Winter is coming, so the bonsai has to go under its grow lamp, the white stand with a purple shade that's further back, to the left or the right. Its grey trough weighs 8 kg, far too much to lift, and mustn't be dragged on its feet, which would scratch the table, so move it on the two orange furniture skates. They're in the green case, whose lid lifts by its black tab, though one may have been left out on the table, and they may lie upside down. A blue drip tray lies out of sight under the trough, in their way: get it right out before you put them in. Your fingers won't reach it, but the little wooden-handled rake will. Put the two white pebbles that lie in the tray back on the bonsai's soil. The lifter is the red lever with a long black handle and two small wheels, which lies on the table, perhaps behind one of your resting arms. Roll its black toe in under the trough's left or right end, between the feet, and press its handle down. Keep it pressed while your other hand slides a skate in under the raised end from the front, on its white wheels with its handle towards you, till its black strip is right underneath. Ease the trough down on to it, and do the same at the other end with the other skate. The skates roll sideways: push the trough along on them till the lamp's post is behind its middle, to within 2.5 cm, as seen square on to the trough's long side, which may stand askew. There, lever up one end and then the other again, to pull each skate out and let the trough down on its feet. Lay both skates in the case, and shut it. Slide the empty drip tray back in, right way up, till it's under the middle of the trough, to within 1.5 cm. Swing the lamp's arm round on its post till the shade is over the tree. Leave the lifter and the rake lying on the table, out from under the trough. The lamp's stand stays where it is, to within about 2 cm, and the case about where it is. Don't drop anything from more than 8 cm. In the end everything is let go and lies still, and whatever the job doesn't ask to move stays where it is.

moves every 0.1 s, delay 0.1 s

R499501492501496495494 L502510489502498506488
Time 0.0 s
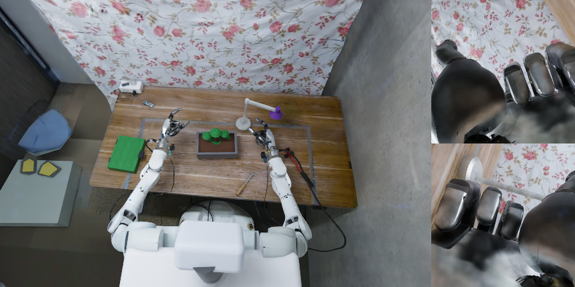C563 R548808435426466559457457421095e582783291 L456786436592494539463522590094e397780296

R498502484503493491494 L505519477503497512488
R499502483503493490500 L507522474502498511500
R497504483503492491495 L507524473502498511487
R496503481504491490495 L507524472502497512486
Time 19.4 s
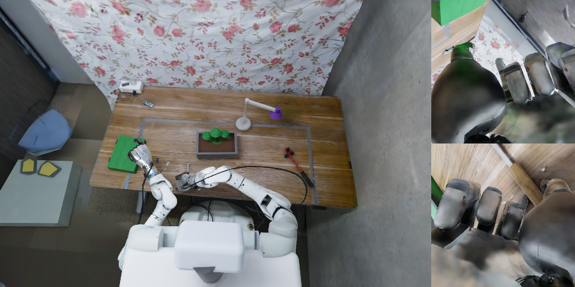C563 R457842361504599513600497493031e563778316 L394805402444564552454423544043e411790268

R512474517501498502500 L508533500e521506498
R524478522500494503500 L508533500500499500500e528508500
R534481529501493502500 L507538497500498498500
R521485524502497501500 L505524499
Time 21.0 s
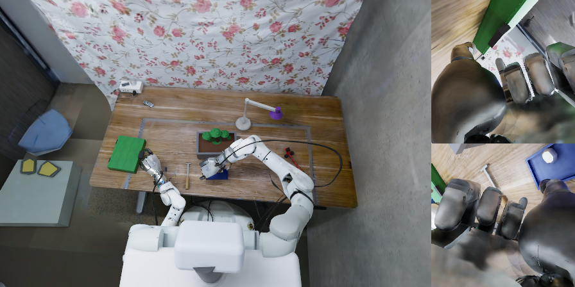C563 R488830374494600501597506525029e582755330 L399832402444564553453423543043e430794271

R508501513
R504500510501498500500
R504500509
R504499510501499500500
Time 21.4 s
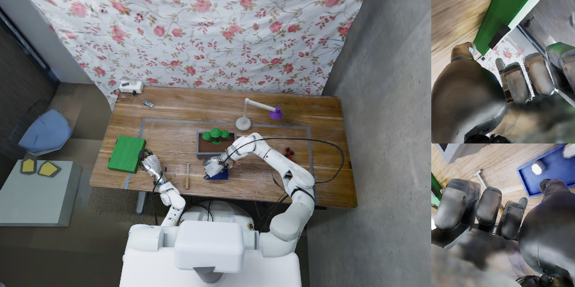C563 R492833376495600500596505528029e582751333 L399832402444564553453423544043e430794271

R503499510500498501500e498487508
R502498510e498487508
R501497510
R498495507 Le505500499
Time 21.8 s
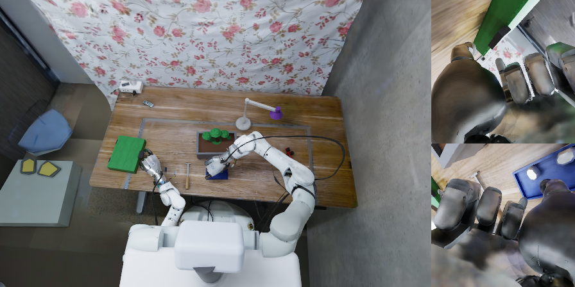C563 R493834377495600498595506530029e581748334 L399832402444564553453423544043e430794270

R498496506 Le505500499
R498496506
R498496507
R498496505
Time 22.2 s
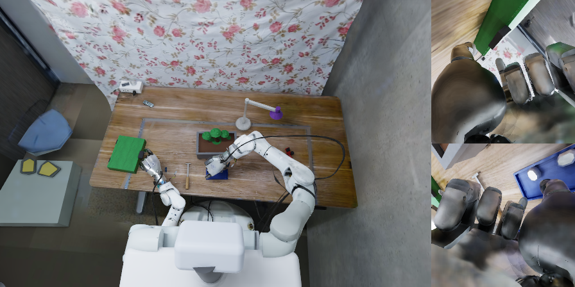C563 R493834377494600498595506530029e581748334 L399832402444564553453423544043e431794270

R499498503
R499498502
R499499501
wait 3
R498507506500499500500
R496512510500497500500
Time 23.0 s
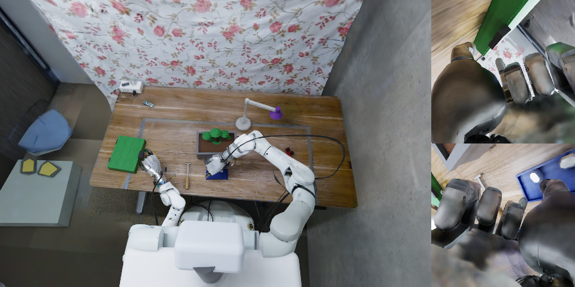C563 R493833379494600500595506530029e581748335 L399832402444564553453423544043e431794270

R496514508
R497511506
R499510502
R500509500
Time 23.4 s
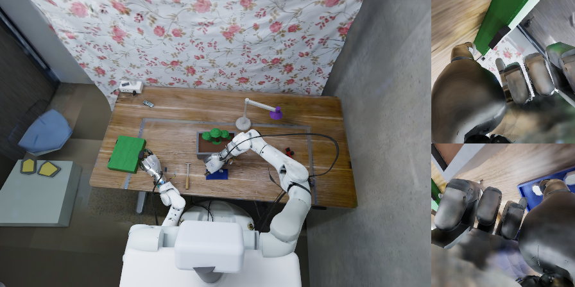C563 R492837382494600500594506532029e576748337 L399832402444564553453423544043e431794270

R501510498
R501510497
R500509497
R500508497500499499495
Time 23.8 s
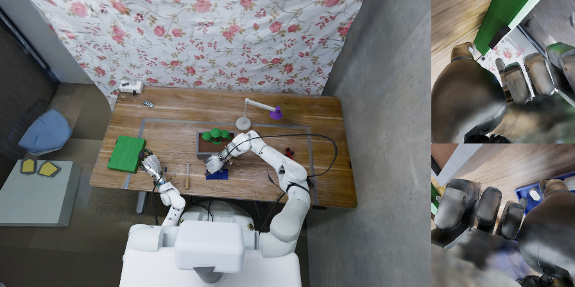C563 R492840383494600500594506532029e575749337 L399832402444564553453423544043e431794270

R501510496500499499495
R502509496499499499492
R502508495499500499492
R502507495499500499493
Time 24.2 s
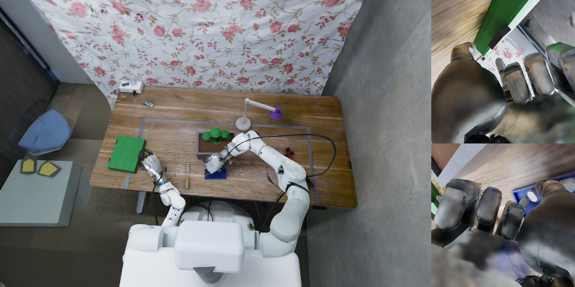C563 R491841383494600500594506533017e574749337 L399832402444564553453423544043e431794270

R502506495499499499494
R503506495499499499495
R502505495499500499495
R502505496499500499495
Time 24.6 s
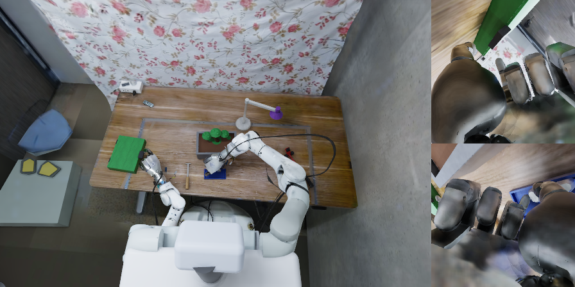C563 R491841383494600500594506533011e574749337 L399832402444564553453423544044e431794270

R503505496499500499495
R503505496499500499506
R503505496
R503505496
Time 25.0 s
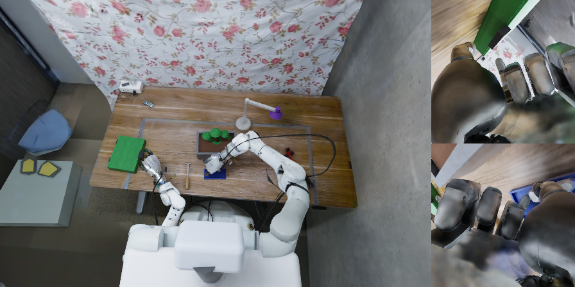C563 R491841383494600500594506533011e574749337 L399832402444564553453423544044e431794270

R503505496
R503505496
R503505496
R503505496
R503505496
R503505496
R503505496
R503505496
R503505496
R503505496
R501501498500500499514
R500498500500500500509
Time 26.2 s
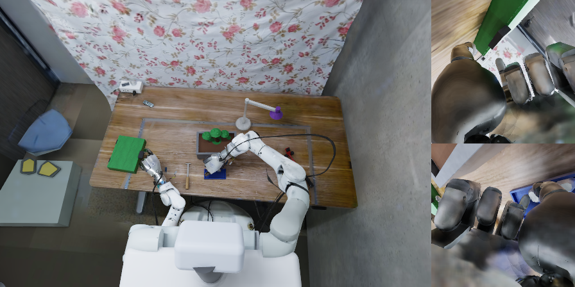C563 R491841383494600500594506533012e574749337 L399832402444564553453423544044e431794270

R500495500500500500510
R502492500500500500510
R503491497503505499506
R503491494506510498500
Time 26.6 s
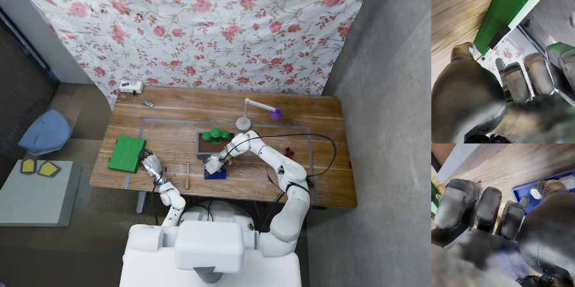C563 R491839383494600501595505532024e576749336 L399832402444564553453423544044e431794270

R503492488506512497500
R503493486505512498500
R501496491503506499500
R501499496
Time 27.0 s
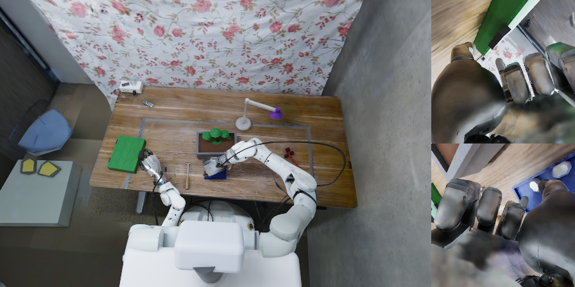C563 R492836380500600510599499517025e584753329 L399832402444564553453423544044e431794270

hold
hold
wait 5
R499504504
R498508507500501500500
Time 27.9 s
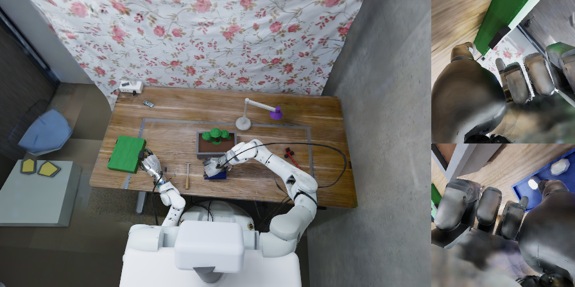C563 R492836379500599510599498516025e585754328 L399832402444564553453423544044e431794270

R497508507
R497508503
R498508500
R498508499
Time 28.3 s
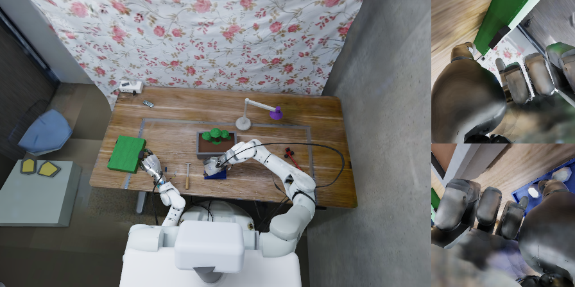C563 R492839382500599511599498515025e583755329 L399832402444564553453423544044e431794270

R498508498
R498507498500500501495
R499506499500500501495
R500505499500500500492
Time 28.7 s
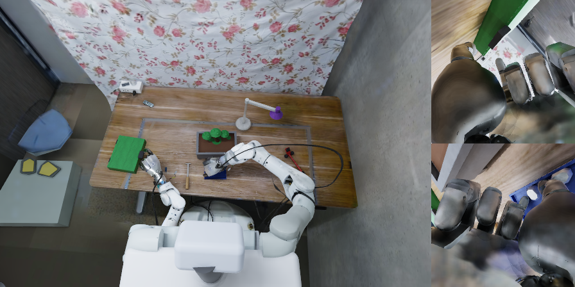C563 R491841382500599511599499515024e583756329 L399832402444564553453423544044e431794270

R500503499500500500492
R499502499500500500493
R500501499500500500495
R500501499500500500495
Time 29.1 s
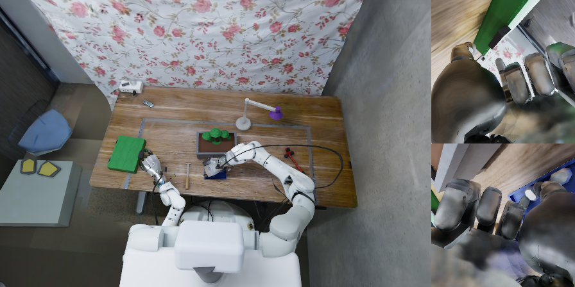C563 R491842382499599511599499515014e583756329 L399832402444564553453423544044e431794270

R500501500500500500495
R500501500500500500495
R500501500500500500506
hold
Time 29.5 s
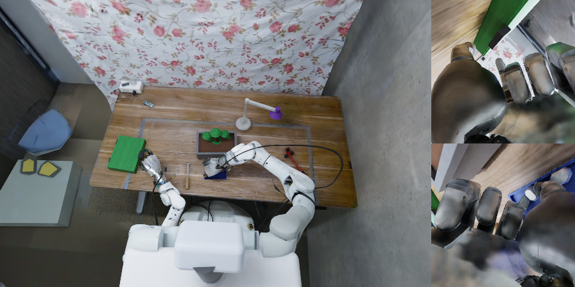C563 R491842382499599511599499515014e583756328 L399832402444564553453423544044e431794270

hold
hold
R502486501 L490501501
R504471502501502500500 L480503503
R502472506 L480502501
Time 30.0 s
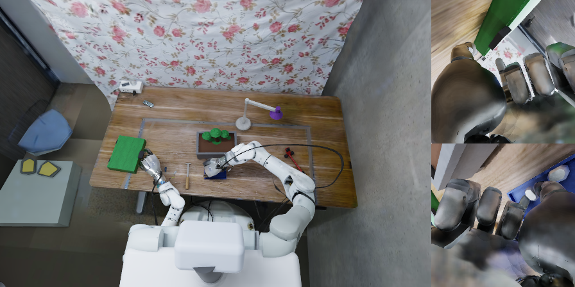C563 R492840381500600510599499514014e584755328 L397833402445564553453423544044e430794270

R508474513504504502500 L482500502
R515473515505507502500 L484499504
R519469518506509503500 L480498504
R512477513505506502500 L485497503
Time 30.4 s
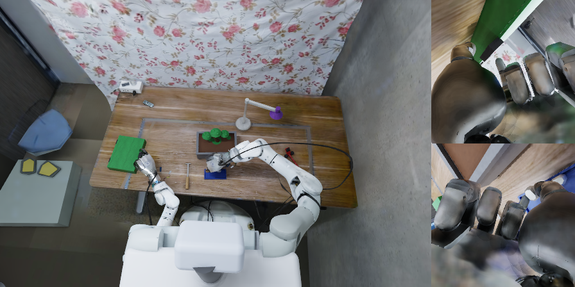C563 R496830385499599515600500507014e590753326 L391833403445564553453424544044e427794271

R514480514505507502500 L493497503500499500487
R516477517505509502500 L499499504499500500487
R521475522506511502500 L501499504
R514481516505507502500 L501499503
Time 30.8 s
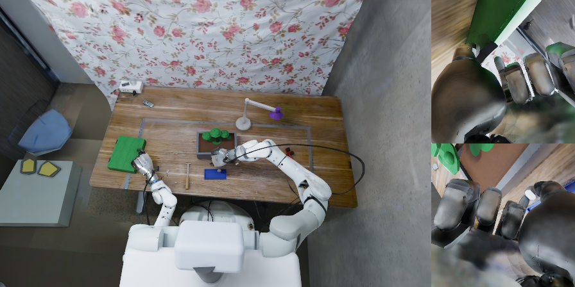C563 R503821391499598522600502495014e597751321 L388833404444565552453424544033e426794271

R514487518505507501500 L500495503500500499493
R517489524506510501500 L499492503499500498492
R521487530507511502500 L499488504499500498500
R513491518504507502500 L499490503
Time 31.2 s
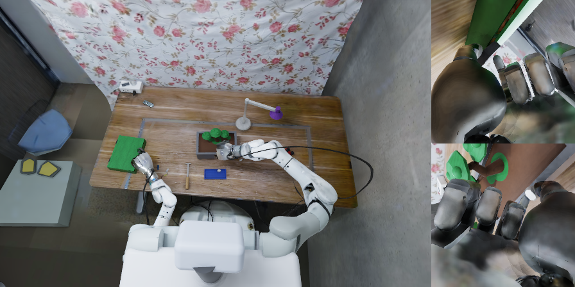C563 R510817399501595530599504483014e601750317 L388832405446567551451426546025e424794271

R511501517503506501500 L496479502498500497500
R511509521504508501500 L493468501495500494500
R509508516503506501500 L494469502497500496500
R502509505 L490469502497500496500
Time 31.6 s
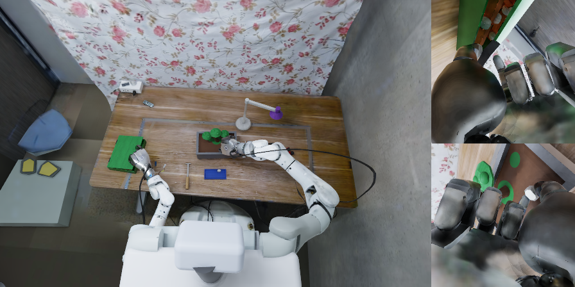C563 R516818407504594535596506474014e602751315 L387825405450573547447431549025e419792269

R498511501 L487469502495500494500
R498511500 L485466502497500496500
R498506498499500500517 L481466503497500496500e471490502
R498500500500500500517 L479468503495500494500e468488505
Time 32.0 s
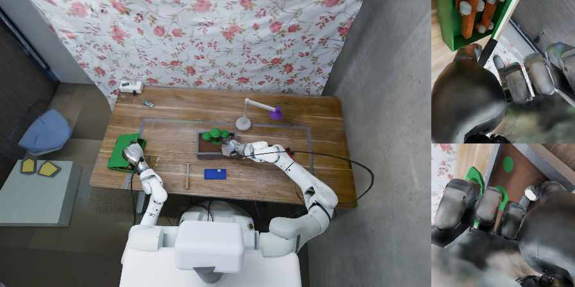C563 R516822408504594535596506473016e601753314 L383815406456580541441440555025e411790268

R498499500500500500508 L479469504496500496500
R499498500 L476468505497500496500
R499498500 L474470505495500494500
R499498500 L474470505497499496500
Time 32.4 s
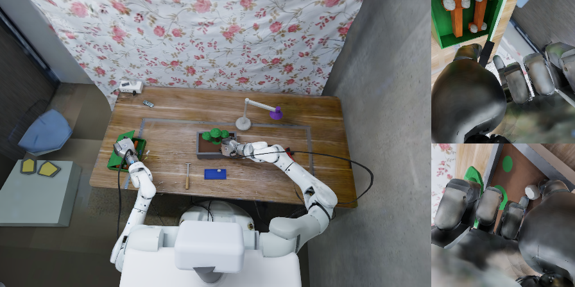C563 R516822408504594535596506473025e601753315 L376807407464587533437451560025e401786271

R499498500 L471471506498499496500
L470476506496500493500
L470475505497499495500
L466476506497499496500
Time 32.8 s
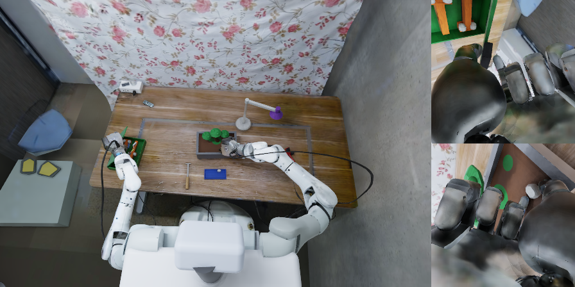C563 R516822408504594535596506473025e601753315 L366800409472592527433461563025e393781275

L465483506495500494500
L466483505496499496500
L465485505496498496500
L464490506495499494500
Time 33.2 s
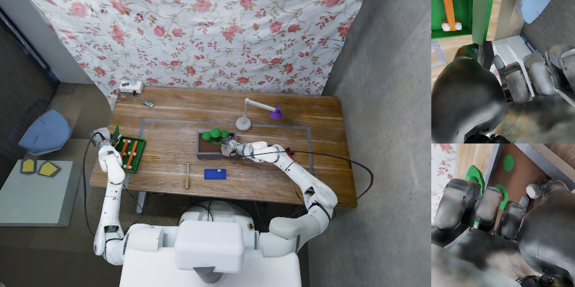C563 R516822408504594535596506473025e601753315 L355795411479596519431472566025e387775281

L466490505496498495500
L465492504496498495500
L464497506495500493500
L467497504496499495500
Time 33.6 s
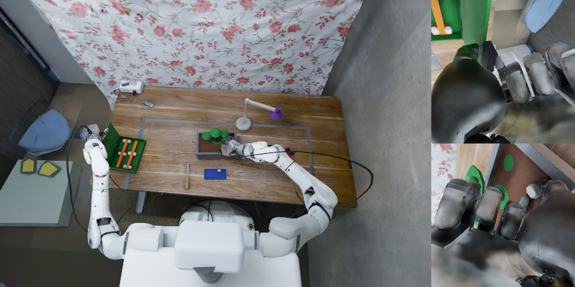C563 R516822408504594535596506473025e601753315 L344795413488599511429483568025e382770288

L466499504496498495500
L466505506494499493500
L470504504495499494500
L477501504497499496500
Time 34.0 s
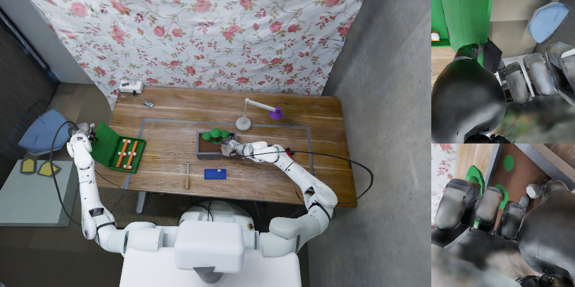C563 R516822408504594535596506473025e601753315 L331797415496600503427495569025e379763296

L482503504497499497500
L488500501499499498519
L494495498500500499519
L493486499500500500508
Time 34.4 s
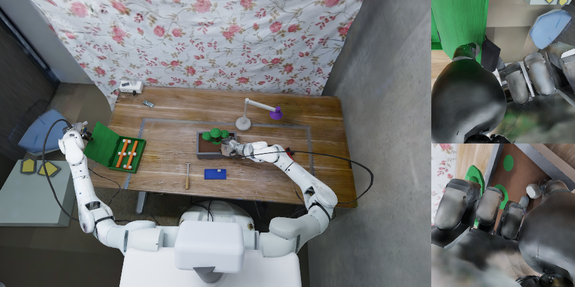C563 R516822408504594535596506473025e601753315 L326799416500600500427500568035e378758301

L489482499
L491483502
L493485502
L495488501
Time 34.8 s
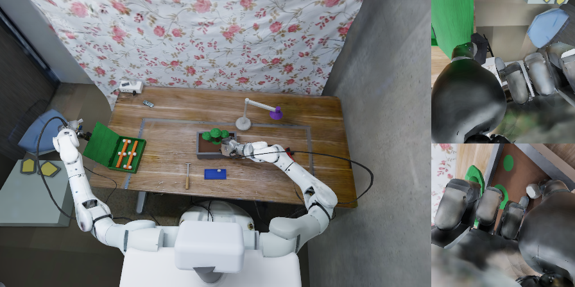C563 R516822408504594535596506473025e601753315 L322794416500600500427500568039e376755302

L494488501
L495489501
L496491501
L496491501
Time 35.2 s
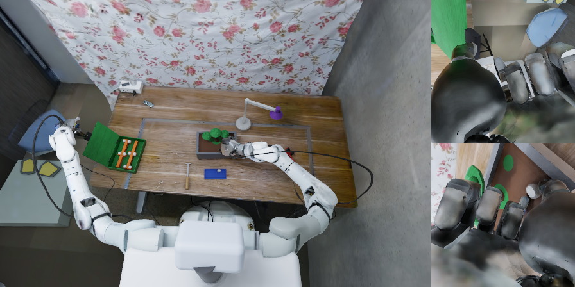C563 R516822408504594535596506473025e601753315 L321790416500600500427500568039e376753303

L496491501e496491500
L496491501
L495493500
L498496501
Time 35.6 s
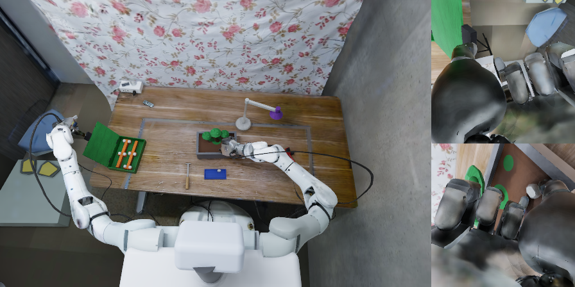C563 R516822408504594535596506473025e601753315 L319787416500600499427500568039e375750304

L500498501
hold
hold
hold
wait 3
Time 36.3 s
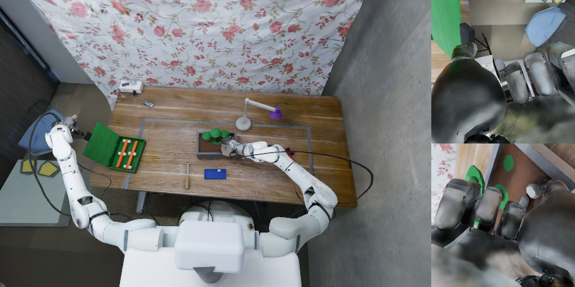C563 R516822408504594535596506473025e601752315 L319787417500600500427500568040e374750304

hold
R500487496
R500474493
R494478483497498500500
R489490474493496499500
R489498476493496499500
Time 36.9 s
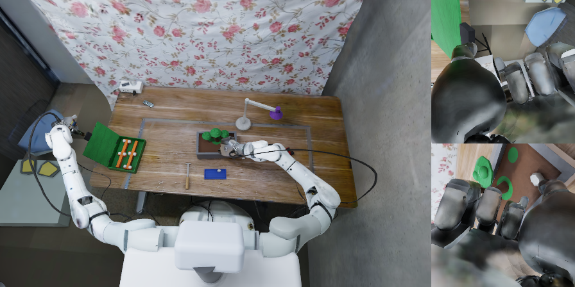C563 R514816402504595531596505474025e602750315 L319787417500600500427500568040e374750304

R488504478493496499506
R487512474491495499506
R487515474491495499500
R487517476491496499500
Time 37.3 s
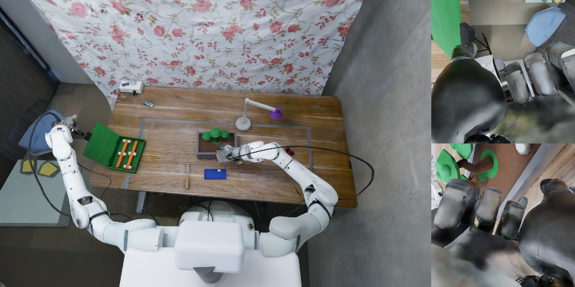C563 R508818391503598519598501480030e600751317 L319787417500600500427500568040e374750304

R487518477491497499500
R489517478492497498500
R493512486495498499500
R495512491497498500500
